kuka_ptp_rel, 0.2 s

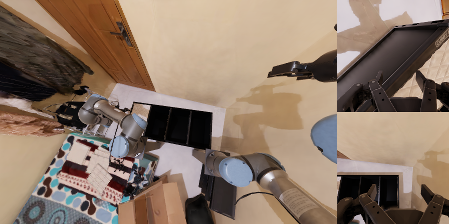R joints -73 -54 -111 -77 82 15, 374 -362 1275, 49 1 -87, -1 -100 -1, 88. L joints -18 -187 -67 -31 69 23, 391 771 328, 28 -34 -90, 72 -55 43, 67. Camera 71 -20 1598, 31 15 -94, 18 -98 -10

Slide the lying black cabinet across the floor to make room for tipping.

L: PTP_REL {A1 0.65, A2 -0.16, A3 -1.59, A4 2.11, A5 -2.04, A6 7.81}
L: GRIP(77.5)
